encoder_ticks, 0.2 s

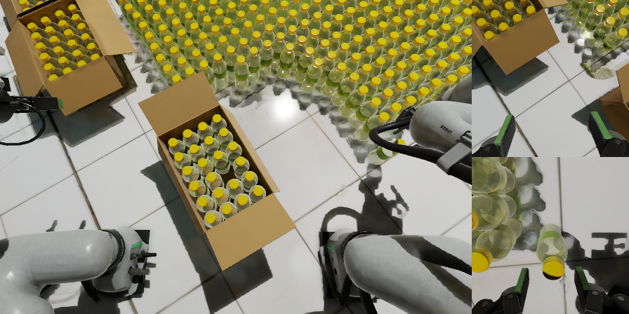R joints 1 -26 -26 -159 -16 134 51, 333 -530 190, 0 -1 -100, -87 -50 1, 59. L joints 5 -63 7 -161 2 127 10, 349 446 403, 48 1 -88, 1 -100 0, 91. Camera 59 -45 929, 28 4 -96, 1 -100 -4
2063,1750,1753,240,1861,3572,2631,59,2101,1332,2125,219,2076,3490,2160,91

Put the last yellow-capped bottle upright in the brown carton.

2066,1774,1740,224,1868,3613,2623,60,2101,1332,2125,219,2076,3490,2160,91
